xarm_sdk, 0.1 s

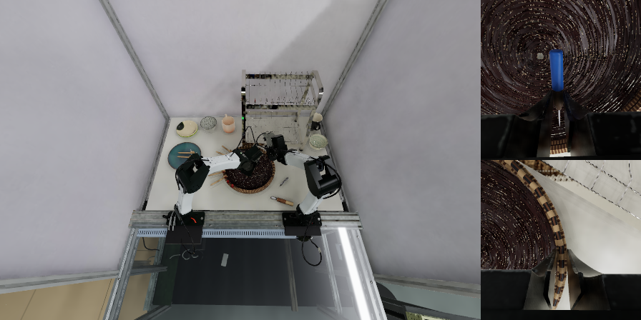R 378 -163 56, 63 26 -73, 44 -90 6, 14. L 256 -30 46, 30 -24 -93, -54 -84 4, 13. Camera -190 -4 979, 50 2 -87, 1 -100 -2
right.set_servo_cartesian([377.8, -163.3, 56.1, 175.2, -42.5, 29.2])
right.set_gripper_position(133)
left.set_servo_cartesian([255.6, -30.3, 46.1, 177.2, -22.1, -31.5])
left.set_gripper_position(126)

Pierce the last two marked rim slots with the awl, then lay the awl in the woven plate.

right.set_servo_cartesian([367.2, -167.4, 42.6, 176.1, -39.5, 28.1])
right.set_gripper_position(0)
left.set_servo_cartesian([252.7, -25.6, 29.9, 180.2, -18.1, -29.4])
left.set_gripper_position(0)
